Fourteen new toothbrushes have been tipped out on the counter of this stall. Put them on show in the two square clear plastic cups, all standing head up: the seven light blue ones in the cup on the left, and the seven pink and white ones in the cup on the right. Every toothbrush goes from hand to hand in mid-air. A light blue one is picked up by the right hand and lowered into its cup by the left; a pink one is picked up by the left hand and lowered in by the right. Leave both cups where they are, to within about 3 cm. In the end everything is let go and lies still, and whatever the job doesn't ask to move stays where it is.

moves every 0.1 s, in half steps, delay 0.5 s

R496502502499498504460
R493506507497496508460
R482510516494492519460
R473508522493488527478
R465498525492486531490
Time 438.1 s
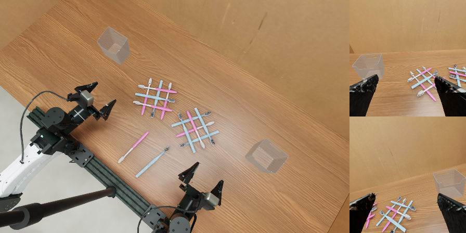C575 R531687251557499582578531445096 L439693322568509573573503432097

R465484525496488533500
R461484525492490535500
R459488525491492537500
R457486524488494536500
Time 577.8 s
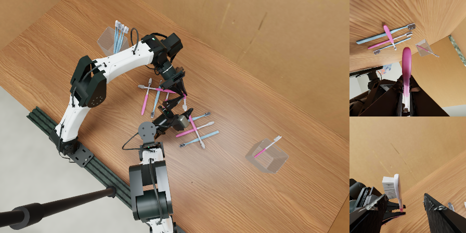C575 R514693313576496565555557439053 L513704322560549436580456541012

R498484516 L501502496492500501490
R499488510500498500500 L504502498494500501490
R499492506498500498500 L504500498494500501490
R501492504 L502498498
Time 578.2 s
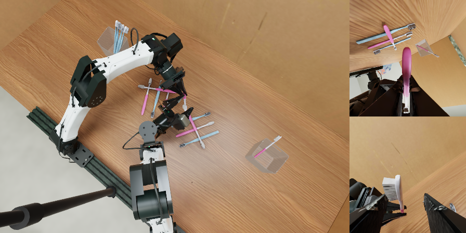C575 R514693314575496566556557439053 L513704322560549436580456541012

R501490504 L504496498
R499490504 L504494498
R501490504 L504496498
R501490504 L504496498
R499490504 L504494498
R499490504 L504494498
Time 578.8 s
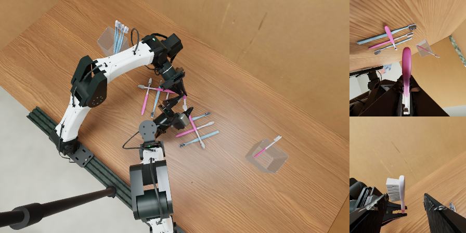C575 R514694314575496566556555439053 L513705322559549436580457541012

R499490504 L504496498
R501490504 L504494498
R499490504 L504494498
R499490504 L504494498
R501490504 L504494498
R499490504 L504496498
R499490504 L504494499
R501490504 L504492499
R499490504 L506488499
R501490504 L506488499
R501490504 L506488499
R499490504 L506488499
R499490504 L506488499
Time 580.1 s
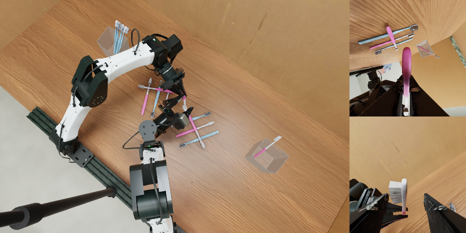C575 R514694314575496566556555439053 L512706322559549435581458542012

R501490504 L506488499
R501490504 L504490499
R499490504 L504492499
R499490504 L502496500
R501490504
R501490504
R499490504
R501490504502500498460
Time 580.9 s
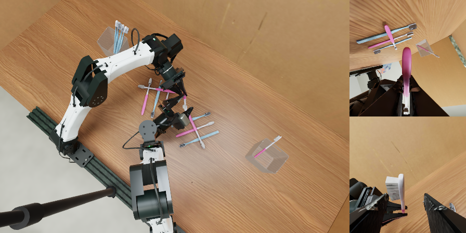C575 R514694314575496566556555439053 L513705322559548435580457542012

R501490504502500498460
R501490504502500498468
R501492504500500498486
R504496501
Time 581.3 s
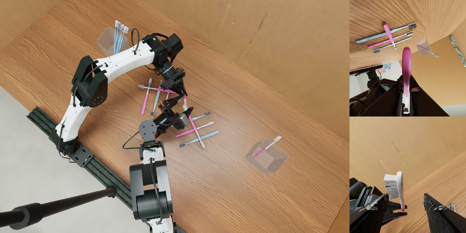C575 R514694314575496566556555439053 L513705322559548435580457542012

R504496501
R504496503
R504496503
R504496503 L498498500500500500525
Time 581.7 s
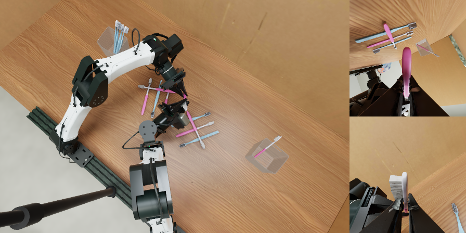C575 R514693315574495567557556440004 L513705322559547435580457542011

R504496503 L498496502500500500525
R504496503 L490494515500500498518
R504496501 L483490528
R509486489 L480496535515506494500
R513476476 L477502543531510490500
R525458459492496501497 L479508539541516489500
R533440441486492504497 L480512533541518491500
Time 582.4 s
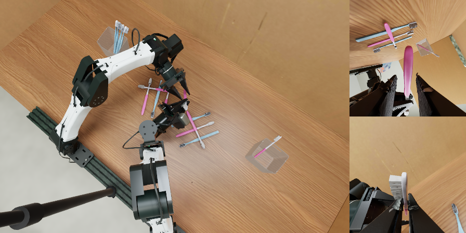C575 R514693315574495567557556440004 L513704321558547434581459542035

R536424435491488505497 L482516531541518491500
R543430442493486507497 L480520531539518493500
R548450448489484507497 L478522531538520495500
R552462453485482508497 L478518533538520495500
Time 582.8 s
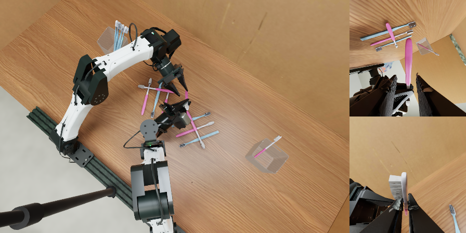C575 R517693313576499566557551435004 L510701325557550435581455537035

R528472470493484507497 L483520528530516496500
R529474476495482507497 L483522526530516498500
R541484477487482506497 L481522527530518498500
R557476471482482504497 L479522527534520498500
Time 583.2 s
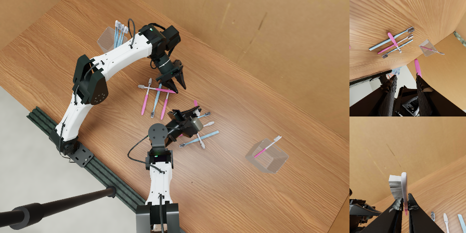C575 R525683304574507566558543431004 L509701327554557439582447523035

R534464486494484503497 L483520524526516499500
R531452494496480501497 L481520525526516499500
R543454490492480501497 L481520525528520498500
R560454482488482502497 L477522527532522498500
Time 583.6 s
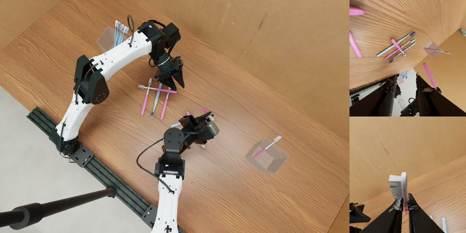C575 R536682297571520568559536428004 L507702329550564442582443508035

R535452493496482499497 L481520525526518499500
R532450496496480499497 L481522525526520501500
R541454491490480499497 L481520525528522500500
R560450482488482500497 L479524525532524500500
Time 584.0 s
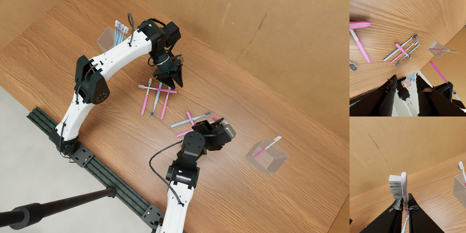C575 R545681292568529567560531426004 L505703331547569445581442497035

R538456495494482497497 L480522521524520501500
R536470499490480497497 L480522517524520501500
R546478494484480500497 L480520519526524501500
R565472486482482500497 L478522517529526502500
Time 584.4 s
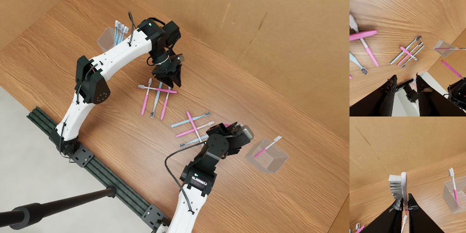C575 R556679288564540566562525426004 L504704332543575449579442482035

R544468494490484497497 L482518514523522503500
R540468497489482495497 L482518514523524503500
R547472492486480498497 L482518514525526503500
R567470485482482498497 L482522516529530502500
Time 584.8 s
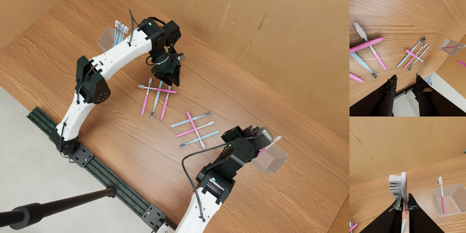C575 R566675284560547565565519426004 L502706334539579453577444469035

R548472494490484497497 L484522514523524503500
R544478496489482495497 L485522510523526503500
R551486491484482498497 L485522508523528505500
R568492483480482499497 L483524506525532505500
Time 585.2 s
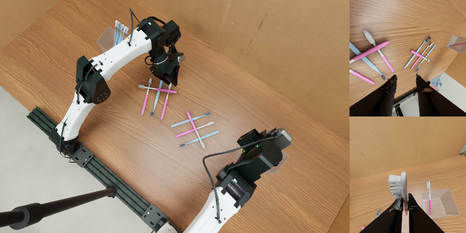C575 R575673280557554562567514427004 L500707336535583456574447459035

R557518489485484496497 L481526508527536505500
R538542495491484493497 L479528509525536507500
R522558499493486495497 L479528511525536507500
R502580502496490501497 L481528508525536507500
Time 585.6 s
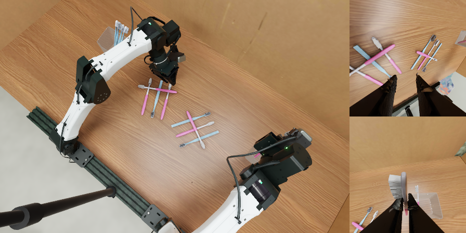C575 R587672276552563558571507430004 L498709337531587461569452446035

R488602504497494504497 L481528508525538509500
R479610507497496508497 L481528508523538509500
R478580505499498508497 L483522508519530508500
R480578503499498508497 L481526508519532510500
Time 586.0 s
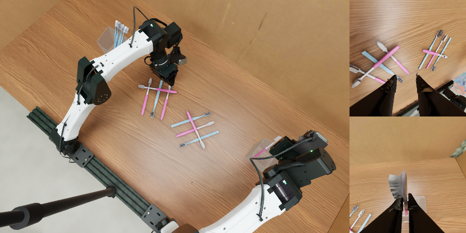C575 R597676274551565556574500433004 L497711338525591466560458432035

R480580505 L481532508522538511500
R480576503499498506497 L483530506519534510500
R476582503497498508497 L483536506522538511500
R478576505499498506497 L479538509524544513500
